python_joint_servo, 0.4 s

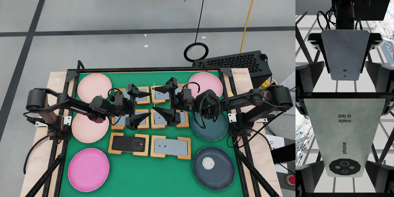R joints -5 88 41 71 -3 2, 23 -25 356, 1 91 42, -100 2 0, 73. L joints 6 101 41 85 6 -2, 23 0 306, -2 -91 41, 100 -2 0, 79. Camera -274 -6 989, 42 1 -91, -1 -100 -2
right.servo_j([-0.079, 1.529, 0.714, 1.245, -0.054, 0.034])
right.gripper.move(0.073)
left.servo_j([0.096, 1.760, 0.713, 1.480, 0.099, -0.040])
left.gripper.move(0.079)

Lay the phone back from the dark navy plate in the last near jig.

right.servo_j([-0.078, 1.530, 0.715, 1.247, -0.054, 0.032])
right.gripper.move(0.032)
left.servo_j([0.082, 1.760, 0.747, 1.456, 0.073, -0.040])
left.gripper.move(0.080)
